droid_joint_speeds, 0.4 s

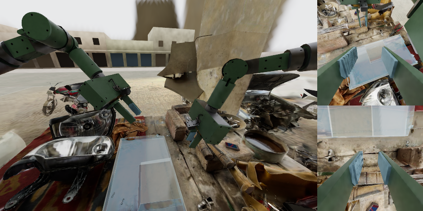R joints 51 73 -31 -98 141 61 -37, 443 -135 131, 8 26 -96, 99 10 10, 28. L joints -34 63 -9 -95 -140 73 23, 442 81 251, -12 -63 -76, -99 17 1, 48. Torso joints 466. Base. Camera 132 -3 430, 91 0 -42, 0 -100 0

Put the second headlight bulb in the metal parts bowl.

[0.34, 0.40, 0.06, -0.65, 0.16, -0.05, 0.41, 0.68, 0.00, 0.00, 0.00, 0.00, 0.00, 0.00, 0.00, 0.45, 0.000, 0.000, 0.000, 0.000]
